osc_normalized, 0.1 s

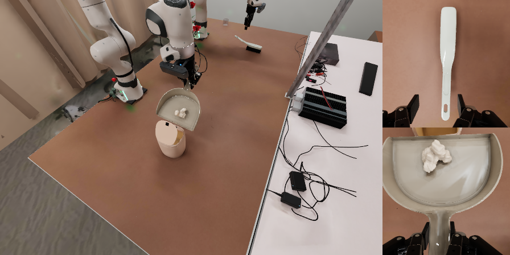R 485 -546 279, 0 13 -99, -100 2 1, 34. L 467 499 176, 1 3 -100, -7 -100 -3, 62. Camera 816 -1084 770, -32 52 -79, 87 49 -3

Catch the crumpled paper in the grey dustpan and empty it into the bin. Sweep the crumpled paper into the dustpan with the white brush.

[0.000, 0.000, 0.000, 0.000, 0.000, 0.000, 1.00, 0.002, -0.001, -0.005, -0.001, 0.002, 0.004, -0.39]
